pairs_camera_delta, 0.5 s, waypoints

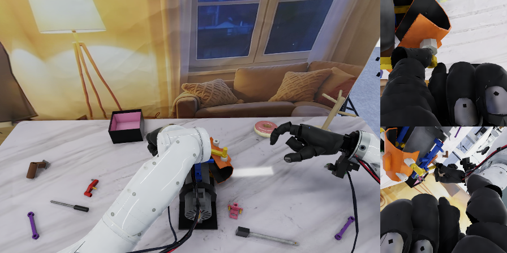R 230 61 558, -85 52 6, 32 60 -73, 42, tips -63 -105 192, -52 -158 205, -50 -116 104, -25 -109 113, -14 -106 108. L -68 74 707, 18 52 84, -76 -46 45, 13, tips -15 125 205, -5 134 201, -23 116 122, -2 109 119, 11 106 111. Camera 703, -2 -71 -70

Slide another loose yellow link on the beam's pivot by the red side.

R: position x=+0 y=+0 z=+0 rotation rx=+0.1 ry=+0.0 rz=+0.0 grip=+2 thumb thumb_x=+0 thumb_y=+0 thumb_z=+0 index index_x=+0 index_y=+0 index_z=+0 ring ring_x=+0 ring_y=+0 ring_z=+0 | L: position x=+3 y=+6 z=-6 rotation rx=+0.1 ry=-4.9 rz=-5.0 grip=-13 thumb thumb_x=+0 thumb_y=+0 thumb_z=+0 index index_x=+0 index_y=+0 index_z=+0
